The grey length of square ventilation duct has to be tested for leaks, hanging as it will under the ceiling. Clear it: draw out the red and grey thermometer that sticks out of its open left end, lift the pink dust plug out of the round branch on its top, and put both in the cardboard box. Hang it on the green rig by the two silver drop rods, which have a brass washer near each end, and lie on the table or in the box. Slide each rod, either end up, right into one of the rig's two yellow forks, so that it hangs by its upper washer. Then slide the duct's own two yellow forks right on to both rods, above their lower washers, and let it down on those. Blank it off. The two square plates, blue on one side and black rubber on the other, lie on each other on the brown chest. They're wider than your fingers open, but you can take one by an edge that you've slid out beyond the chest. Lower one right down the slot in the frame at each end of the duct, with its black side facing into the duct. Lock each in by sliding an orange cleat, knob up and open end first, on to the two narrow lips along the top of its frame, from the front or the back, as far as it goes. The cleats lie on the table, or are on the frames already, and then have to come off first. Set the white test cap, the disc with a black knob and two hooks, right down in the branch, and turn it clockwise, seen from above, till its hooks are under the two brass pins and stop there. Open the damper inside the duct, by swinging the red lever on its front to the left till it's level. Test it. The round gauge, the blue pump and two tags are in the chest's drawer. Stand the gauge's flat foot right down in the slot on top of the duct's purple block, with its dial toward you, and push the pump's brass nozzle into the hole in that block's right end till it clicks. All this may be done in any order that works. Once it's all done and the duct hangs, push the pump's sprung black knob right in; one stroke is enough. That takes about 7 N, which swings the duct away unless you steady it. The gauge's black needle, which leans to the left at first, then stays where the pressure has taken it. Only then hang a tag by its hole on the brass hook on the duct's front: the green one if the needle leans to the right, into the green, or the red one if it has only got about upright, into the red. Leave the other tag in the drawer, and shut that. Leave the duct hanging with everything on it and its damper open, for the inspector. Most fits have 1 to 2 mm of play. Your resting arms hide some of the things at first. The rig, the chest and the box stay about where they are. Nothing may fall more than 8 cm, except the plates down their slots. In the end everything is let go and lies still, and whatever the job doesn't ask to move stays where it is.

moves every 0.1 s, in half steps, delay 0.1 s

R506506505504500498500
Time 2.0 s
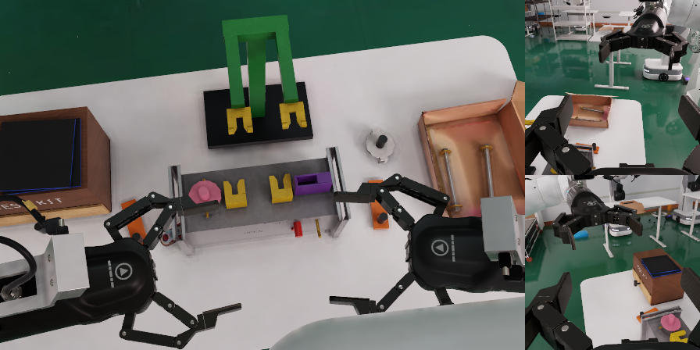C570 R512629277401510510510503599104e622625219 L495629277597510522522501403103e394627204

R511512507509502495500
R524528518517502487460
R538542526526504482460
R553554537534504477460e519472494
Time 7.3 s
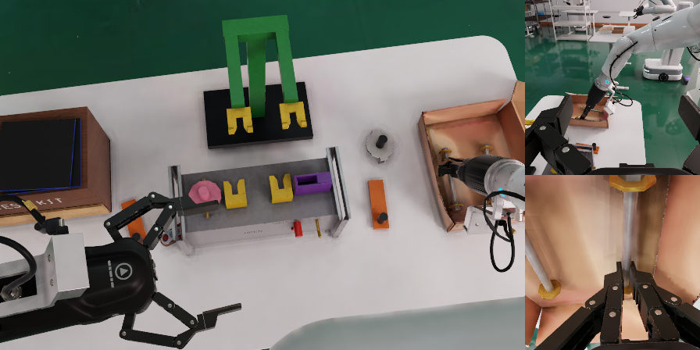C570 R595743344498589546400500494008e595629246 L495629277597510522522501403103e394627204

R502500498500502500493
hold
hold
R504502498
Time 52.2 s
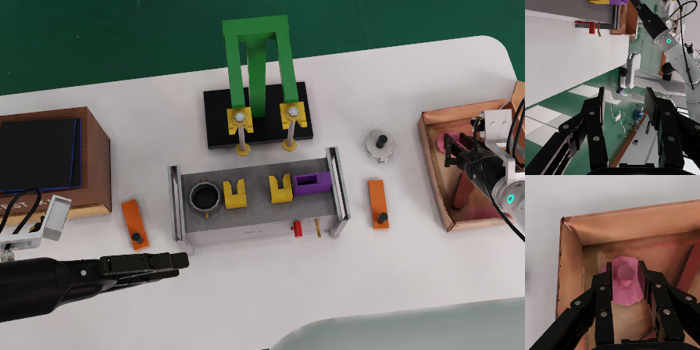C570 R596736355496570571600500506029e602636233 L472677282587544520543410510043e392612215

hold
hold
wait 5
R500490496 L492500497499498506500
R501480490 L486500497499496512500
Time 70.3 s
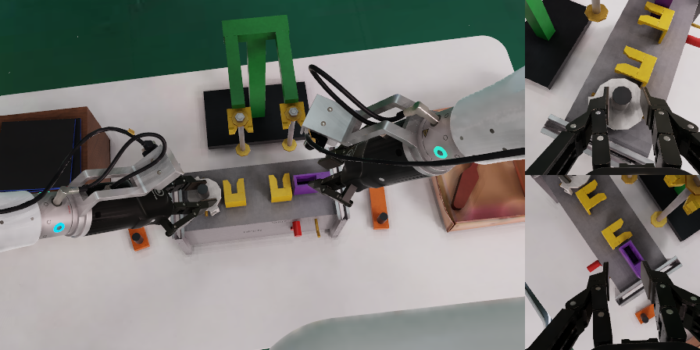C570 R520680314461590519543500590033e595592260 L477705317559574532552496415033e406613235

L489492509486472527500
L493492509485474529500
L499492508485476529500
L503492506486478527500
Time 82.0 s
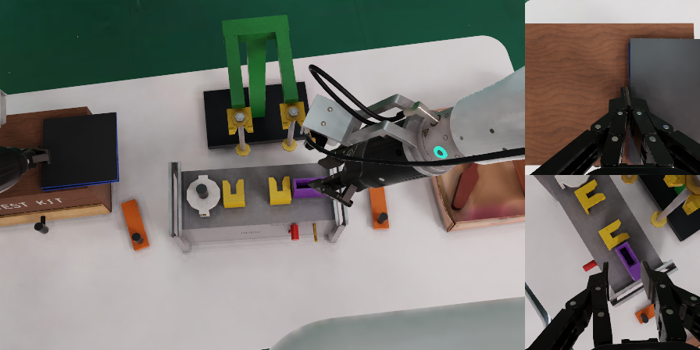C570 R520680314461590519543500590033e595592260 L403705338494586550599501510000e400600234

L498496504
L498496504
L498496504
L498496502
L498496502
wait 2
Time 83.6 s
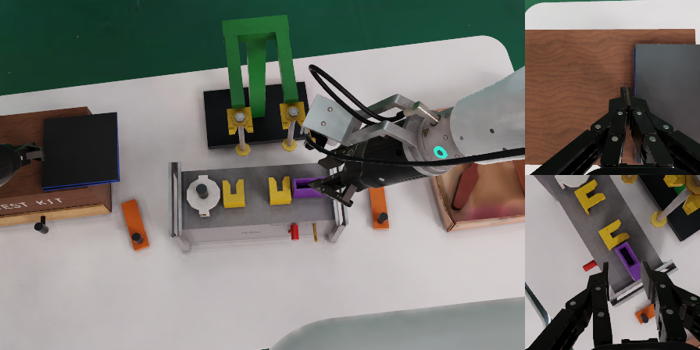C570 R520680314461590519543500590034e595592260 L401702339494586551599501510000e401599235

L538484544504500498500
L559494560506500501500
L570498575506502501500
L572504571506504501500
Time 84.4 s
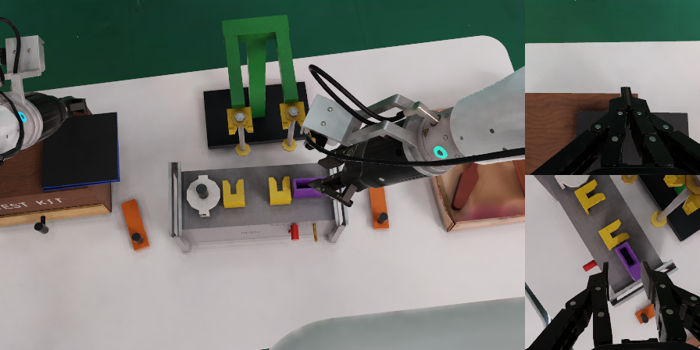C570 R520680314461590519543500590034e595592260 L416700359494582556599501511000e417601248

L510524499
L506512499
L504506498
L504502500
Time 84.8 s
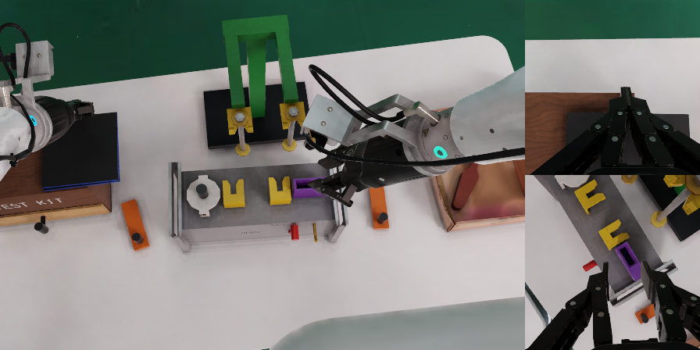C570 R520680314461590519543500590034e595592260 L417703360494583556599500511000e419603249

hold
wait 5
L501500494
L501502490
L496502482
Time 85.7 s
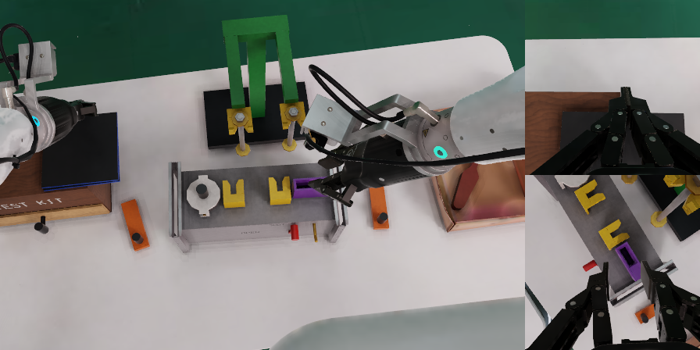C570 R520680314461590519543500590034e595592260 L419704359494582556599500510000e418603248

L494502475
L493502471
L491502469
L489504467
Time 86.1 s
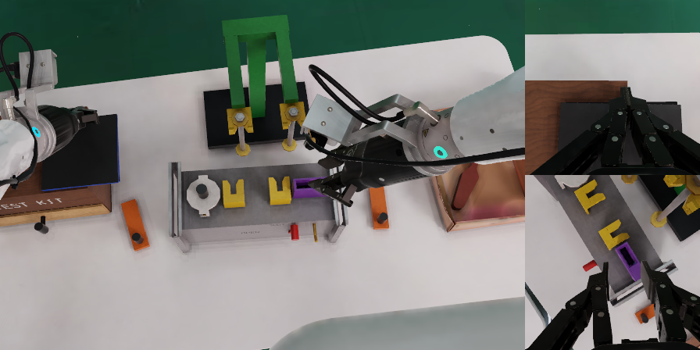C570 R520680314461590519543500590034e595592260 L420703355495582557599499510000e413602245

L489504465
L489504467
L489506471
L490506481
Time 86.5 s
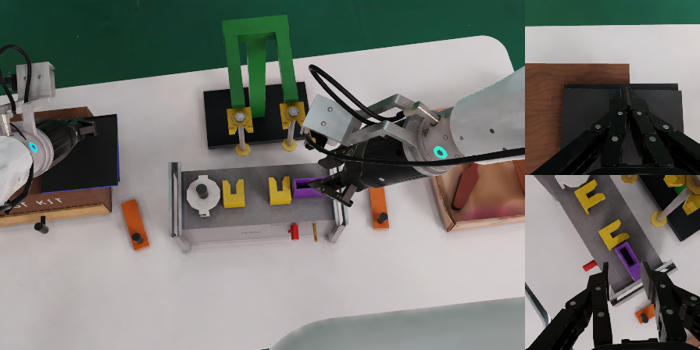C570 R520680314461590519543500590034e595592260 L419703350495582557599499510000e409602242

L491504489
L493504493
L493506493
L495504493
L495504493
L495504493
L494504495
L494504495
L496492496
L496480496
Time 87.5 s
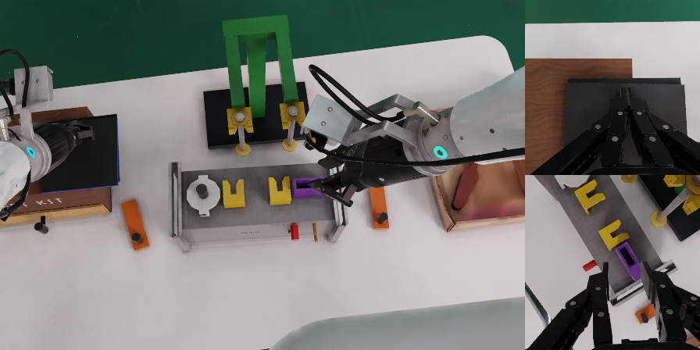C570 R520680314461590519543500590034e595592260 L418703349494582556599500510000e408601241

L500454498502498496500
L506432505505498492500
L501440490508492475526
L498458474510486459526
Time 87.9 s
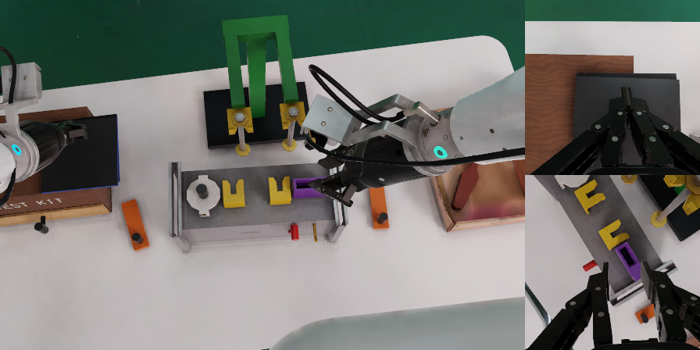C570 R520680314461590519543500590034e595592260 L420695346500582557599492512005e402599235

L482480452513480445520
L481490444516476437505
L474502435518474437500
L476508436518472439500
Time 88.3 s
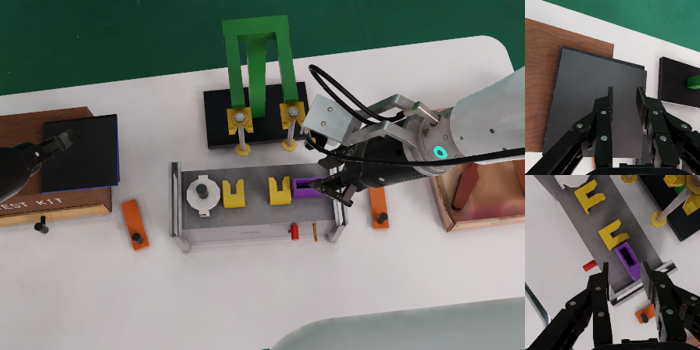C570 R520680314461590519543500590034e595592260 L421691338523572565587455519025e391603218

L480518436515472447500
L484526436514472453500
L492536433512474459500
L502546432510474459500
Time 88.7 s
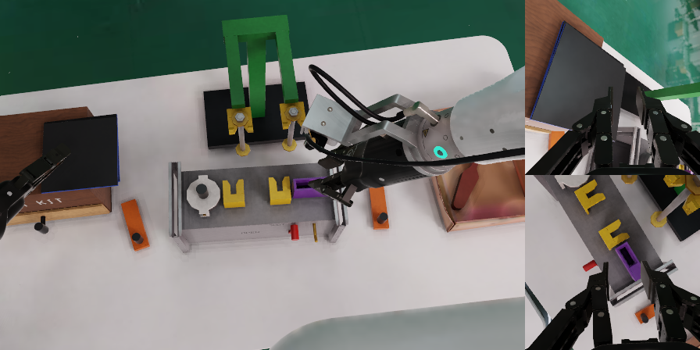C570 R520680314461590519543500590034e595592260 L420688328534548581560423521025e388617192

L514552431512472459500
L524556432514470459500
L536562435516462457500
L541562441520454456500
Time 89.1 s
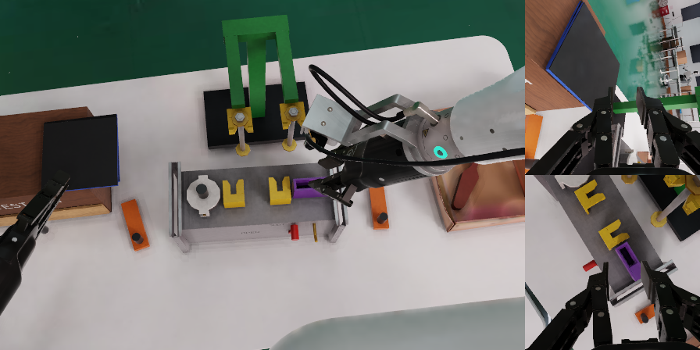C570 R520680314461590519543500590034e595592260 L422693318525527593535408517025e405639175

L547562450524452456500
L548560462528452458500
L543544490525460466500
L539528514521468470500
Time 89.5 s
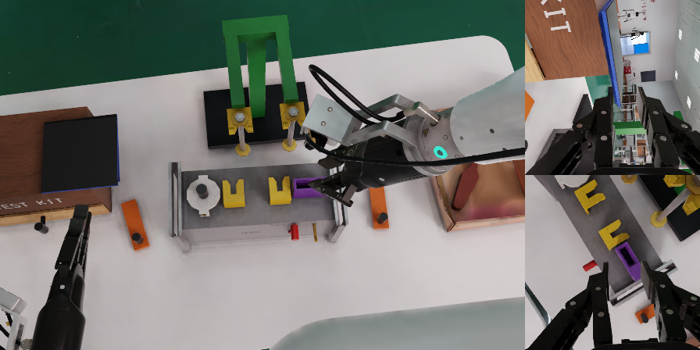C570 R520680314461590519543500590034e595592260 L429705310500507600509401507025e439659169

L517504530516482483500
L507500533507492491500
L494494522
L497498508
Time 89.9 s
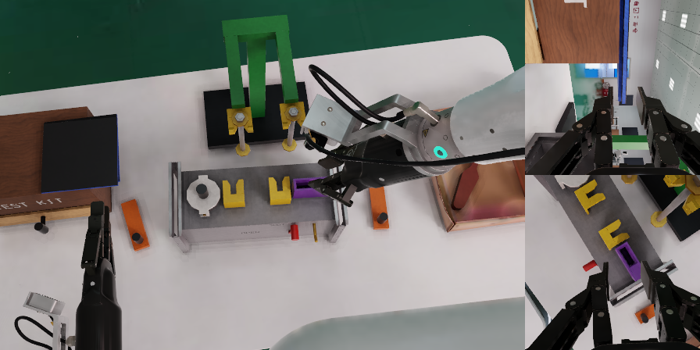C570 R520680314461590519543500590034e595592260 L432705314492500600501400500025e451663178

L496504502
L496504502
L498504502
L498504502
L498502502
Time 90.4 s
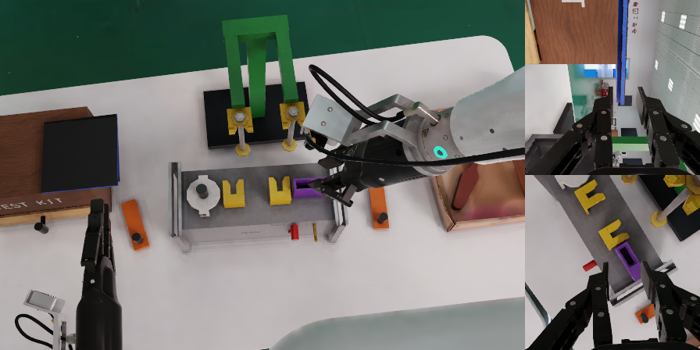C570 R520680314461590519543500590034e595592260 L432705314492500600501400500025e451663179

hold
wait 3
L499498512
L498498522
L499496532
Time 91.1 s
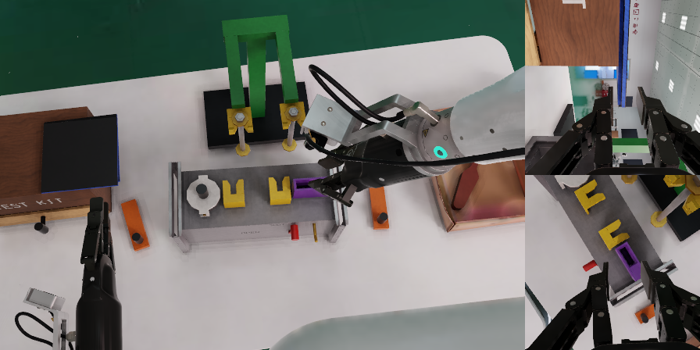C570 R520680314461590519543500590034e595592260 L431705317491500600500400500025e450663181

L499498538502502500500e482500541
L499498530e481498536
L494494522
L497496512
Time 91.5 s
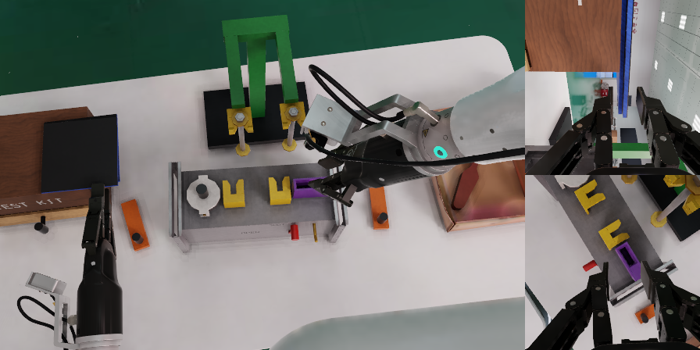C570 R520680314461590519543500590034e595592260 L431705322492500600500400500025e449663186

L500498504
L500498500500500502475
L500500498500500500475
L500504498498500500485
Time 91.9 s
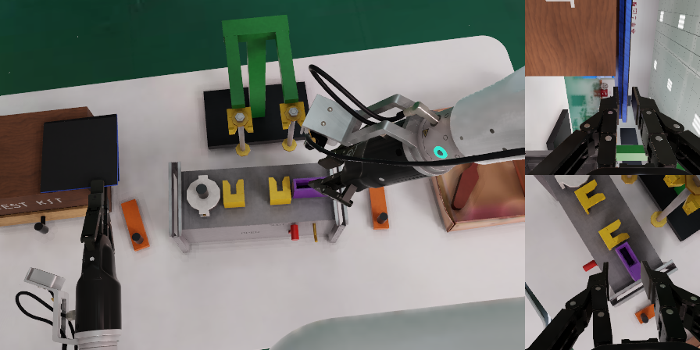C570 R520680314461590519543500590034e595592260 L431704323492499600501400499012e448663187

L500502498500500500491
L502502498500500500491
L500500500500500500491
hold
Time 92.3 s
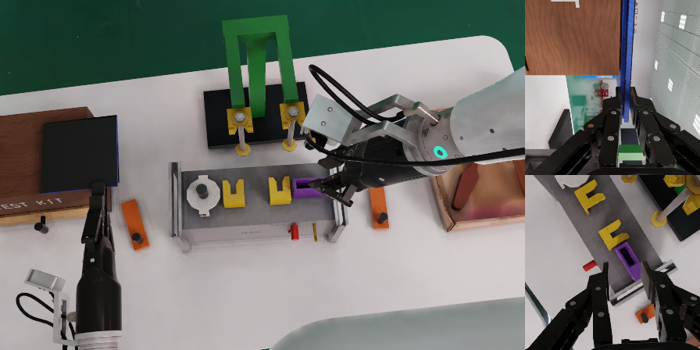C570 R520680314461590519543500590034e595592260 L431705323492500600501400500010e448663187

hold
hold
hold
L500498500500500500514
L500498500500500500508
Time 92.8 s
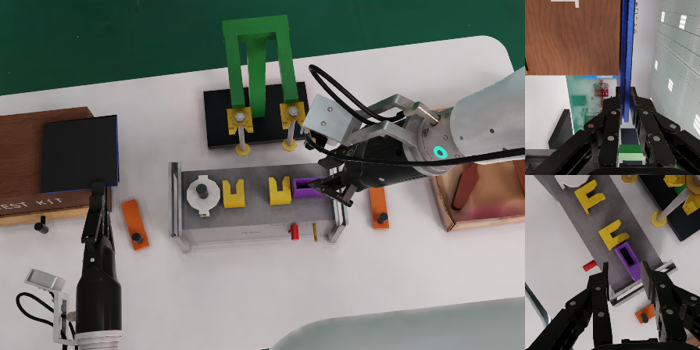C570 R520680314461590519543500590034e595592260 L431705323492500600501400500010e448663187

L500500500500500500505
hold
hold
hold
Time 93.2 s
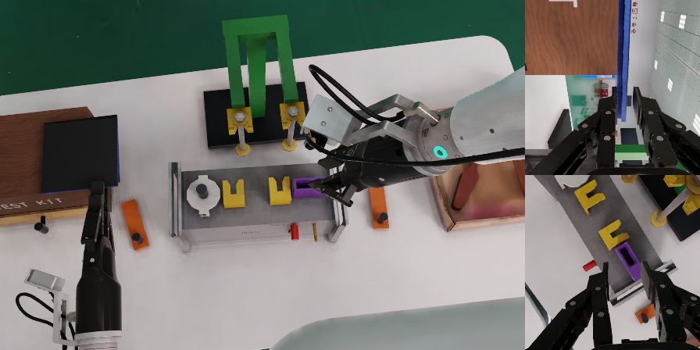C570 R520680314461590519543500590034e595592260 L431705323492499600501400499018e449663187

hold
L500500498
L500500496
L500502496
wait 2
L500500498500500500482
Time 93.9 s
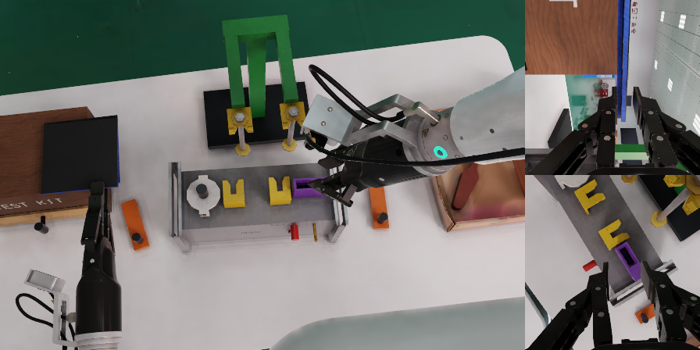C570 R520680314461590519543500590034e595592260 L431705322492500600501400500018e449663187

L500500498500500500482
L500500498500500500491
L500498500500500500495
L500498500500500500495
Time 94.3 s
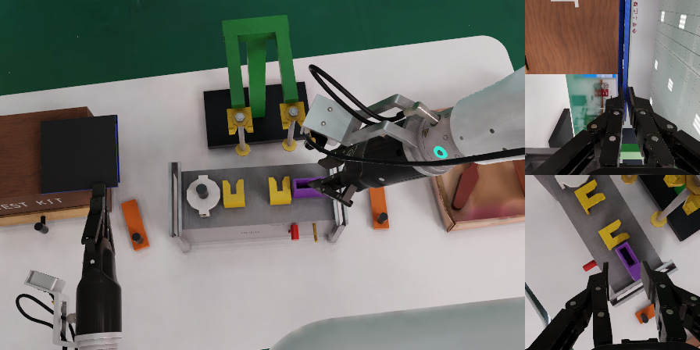C570 R520680314461590519543500590034e595592260 L431705322492500600501400500005e449663186

L500500500500500500495
hold
hold
hold
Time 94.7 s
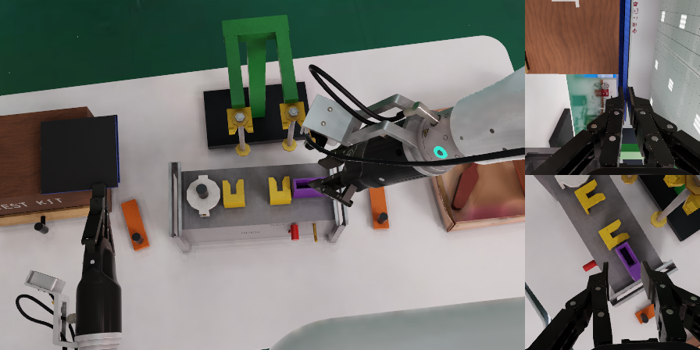C570 R520680314461590519543500590034e595592260 L431705322492500600501400500005e449663186

hold
L501496494
L499494488
L498502480
L496508476
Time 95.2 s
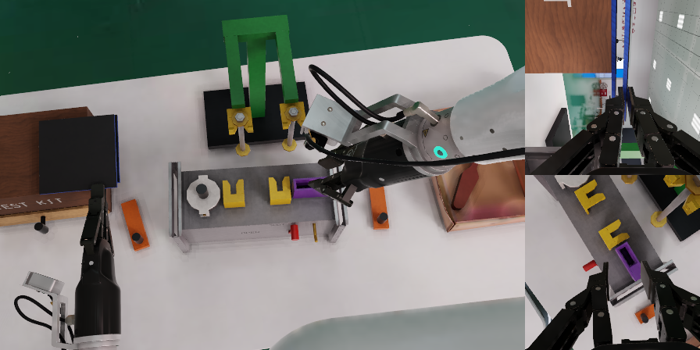C570 R520680314461590519543500590034e595592260 L431703320492499600501400499005e449663184

L496508476
L498504480
L499502488e487498487
L499500494e487498493
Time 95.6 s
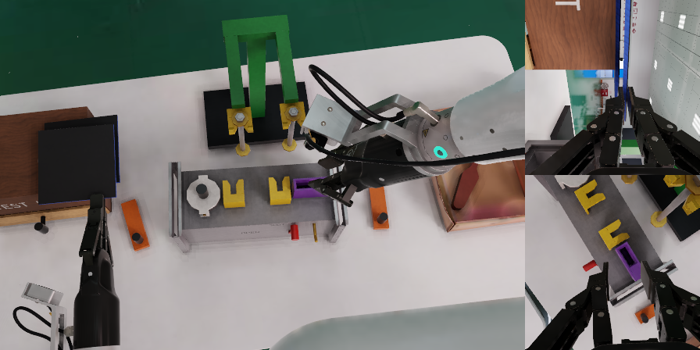C570 R520680314461590519543500590034e595592260 L431704317492499600501400500005e448663181

hold
hold
L500506498
L500504500
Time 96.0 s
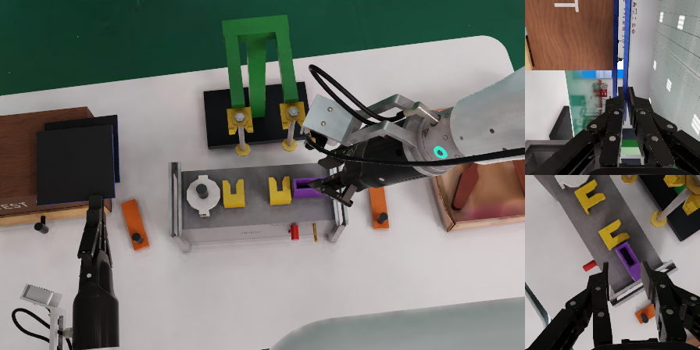C570 R520680314461590519543500590034e595592260 L430704316492499600500400499005e447663180

hold
hold
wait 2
L500502500
L500504500
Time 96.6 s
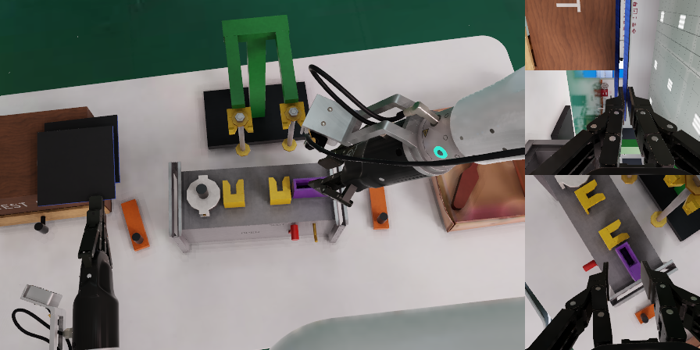C570 R520680314461590519543500590034e595592260 L430704316492500600501400500005e447663180

L500502500500500500515
L502498500500500500515
L502498500500500500512
L500504498
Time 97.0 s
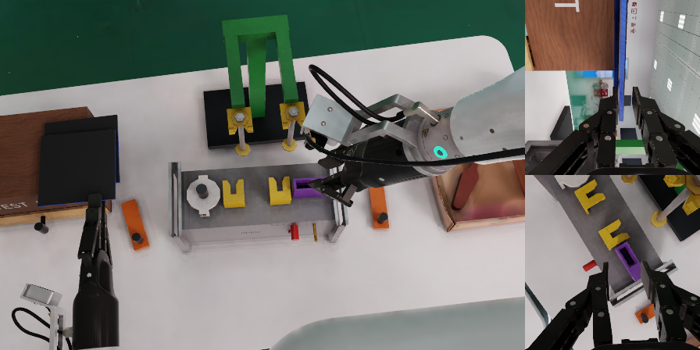C570 R520680314461590519543500590034e595592260 L430704317492499600501400499018e447663180

L500506498
hold
hold
L499500506
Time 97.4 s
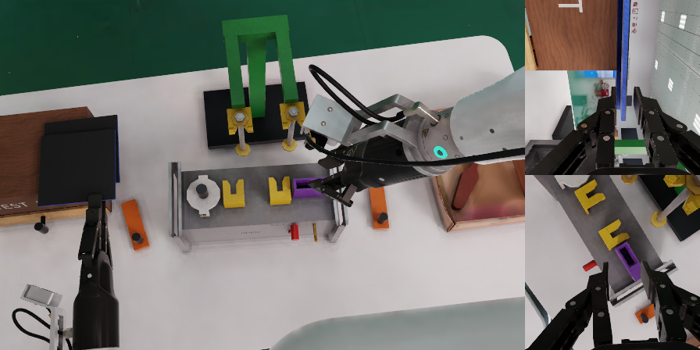C570 R520680314461590519543500590034e595592260 L430705316492500600501400500019e447663181

L499500512
L498498518
L500498520
L500500518e486498519
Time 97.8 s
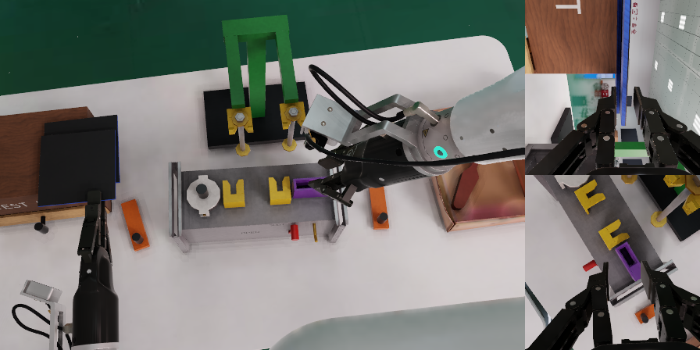C570 R520680314461590519543500590034e595592260 L430705319492500600501400500019e446663183

L501500516e484498517
L495498510
L496498504
L500500502500500500481
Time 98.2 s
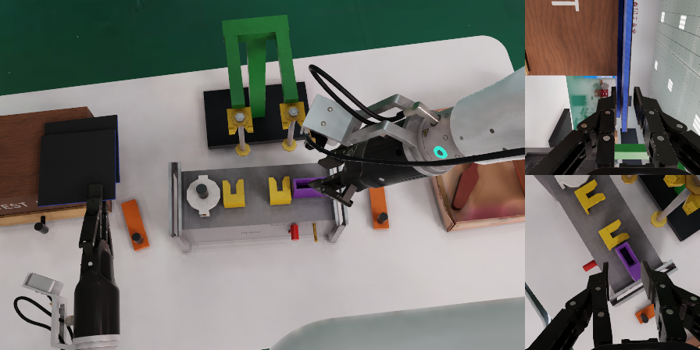C570 R520680314461590519543500590034e595592260 L430705321492500600500400500019e445663185

L500500502500500500481
L500500502500500500490
L500500500
hold
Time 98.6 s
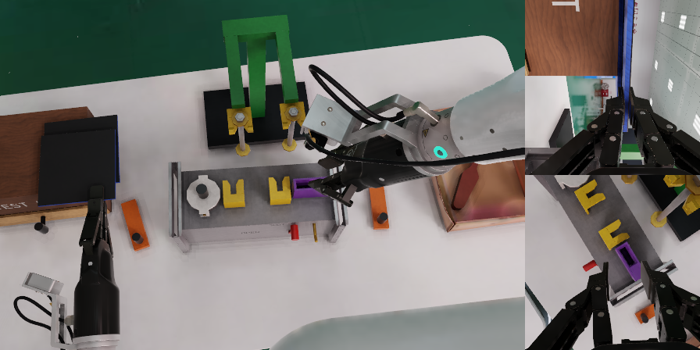C570 R520680314461590519543500590034e595592260 L430705321492500600501400500005e445663184

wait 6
R496498500497504506500 L500486500
R492498499495510512500 L500474500
R486498497488520527500 L500454496
R483498492482530539500 L503444492
R485502489475540550500 L534448479503506494496e487490441
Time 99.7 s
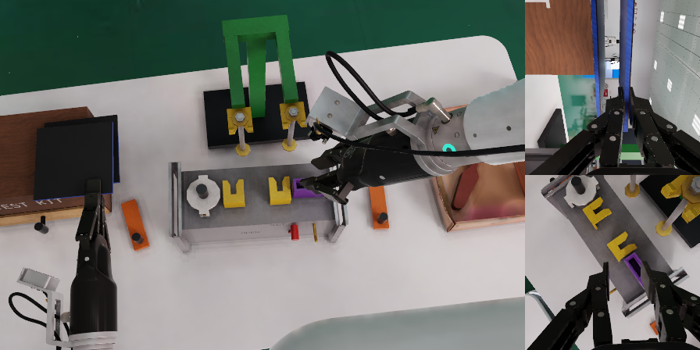C570 R515678315448583519553514584034e601598255 L431695322492499600501400499005e445662176

R482504482469544557500 L561464467503510490496e493490449
R484510476465546559500 L592476456505512486496
R485514470463544559500 L609476448507514485496
R481518464460542561500 L623482445508516483496
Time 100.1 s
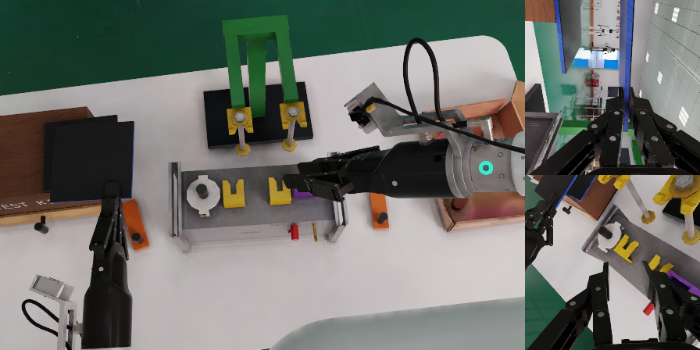C570 R509674313424562522560550563034e611611244 L445688315499496600493400496005e445661167

R480524460458540561500 L621480447508514483496
R474530457459536557500 L617482450508512483496
R466530457459532553500 L611484454508512483496e516500495
R455528466468524541500 L589484466509510487496e503504514
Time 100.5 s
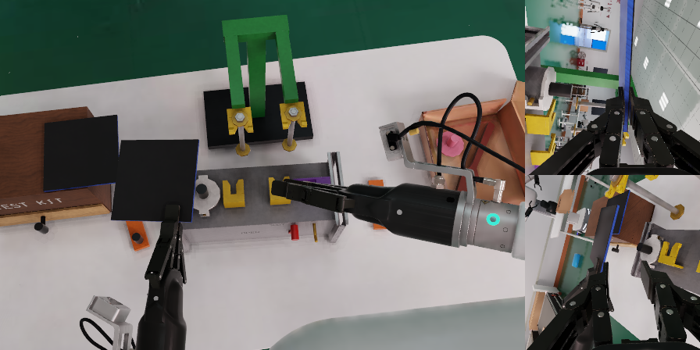C570 R503673308411529535539588527034e614630226 L473684304509489599479403491005e451661163

R446526475475516532500 L566484476511506489496
R453516490486508519500 L539484487509502493496
R464510501495504508500 L529486495507502495496
R482502504 L510492499
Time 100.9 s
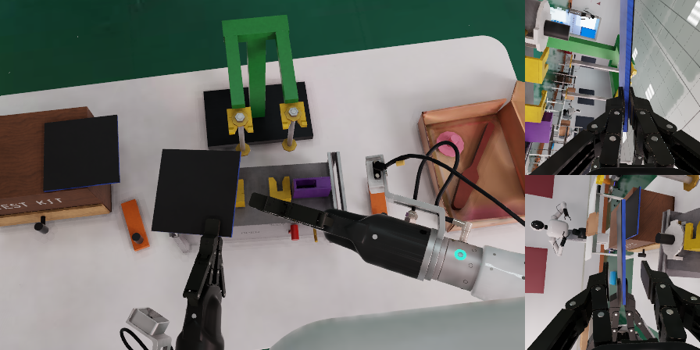C570 R496677306410521539528595515034e610640219 L483682300512484598473404487005e452661166

R492500499 L502496502
R498502498 L498496502
hold
hold
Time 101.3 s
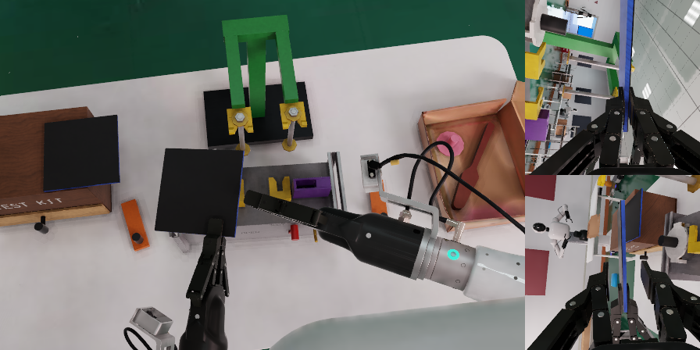C570 R494677306410520539528595515034e608641219 L484682300512483598473405486005e452662167

R490504501
R481506506
R471506509
R463504515
R463504515
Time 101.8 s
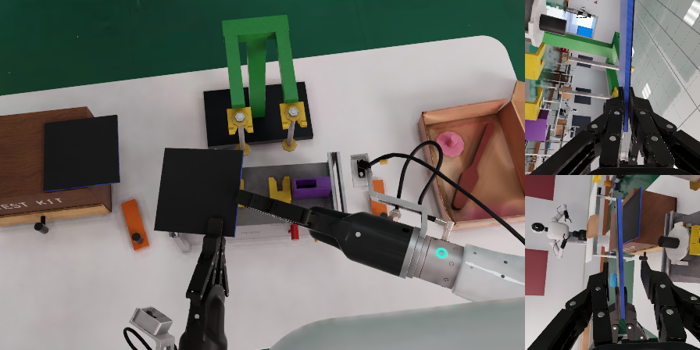C570 R489679307410521539528595515034e606642221 L483682300512482598473405486005e452662168

R465502515500502500500
R473502514
R479500508
R490500505
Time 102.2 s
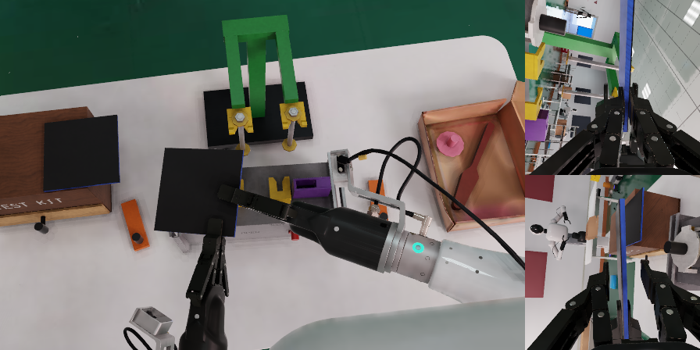C570 R484680310411521540528595514034e602644223 L483682300512482598473405486005e452662168

R496498502
R498498502500500500466
R500498502500500500466
R500498502500500500478
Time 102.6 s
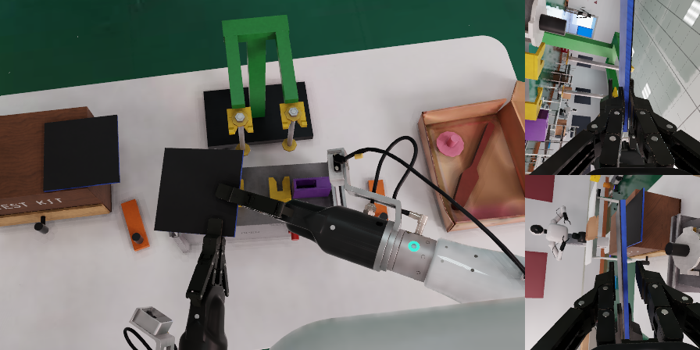C570 R483679310411521540528595514014e602644223 L484682300512482598473405486005e452662168

hold
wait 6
L500500500500500500520
L500500500500500500520
L500500500500500500516
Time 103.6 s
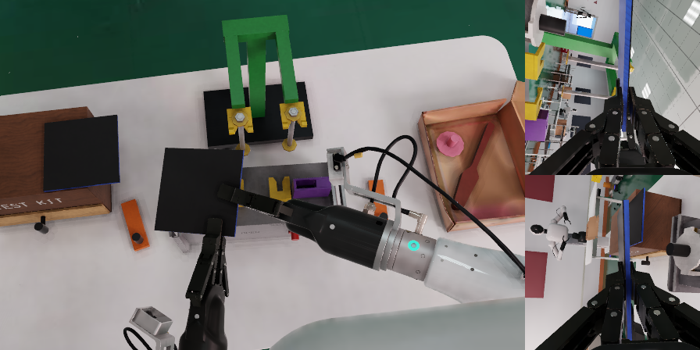C570 R484679310411521540528595514005e602644224 L483681300512482598473405486014e452662168

hold
hold
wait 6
L499504490
L498506478
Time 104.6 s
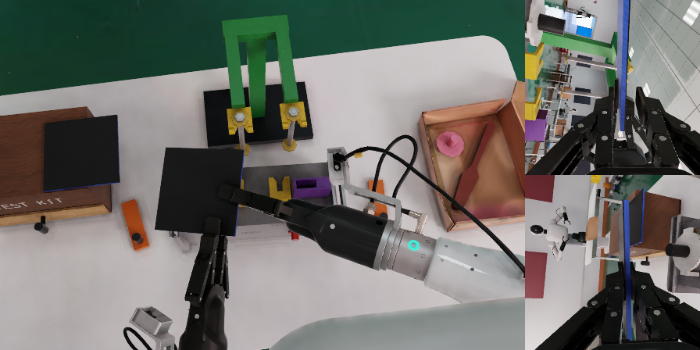C570 R484679310411521540528595514005e602643224 L483681299512482598473405486023e452662167

R508500497498498496496 L496508455
R518500496497494492496 L493512439
R548498502494490479496 L476518452494498503512e465486467
R570494506491486469496 L460520474487498507512e447482463
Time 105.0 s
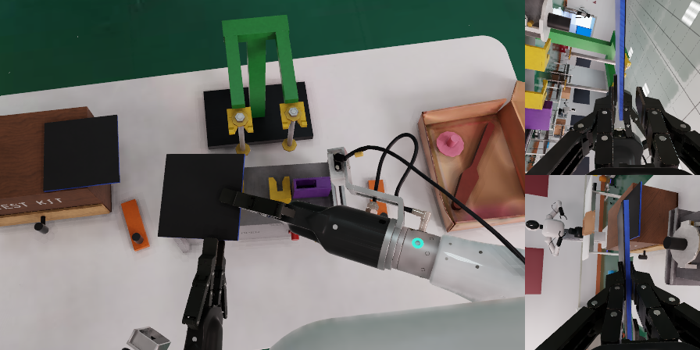C570 R485680308410526536532594511005e605639227 L482683291511483598473405486025e451661163

R595478513494484457496 L431528504485492511508
R611470520495484449496 L410540520485486515500
R620466529497486442496 L390538540487478515500
R620464533499488440496 L381534552489476515500
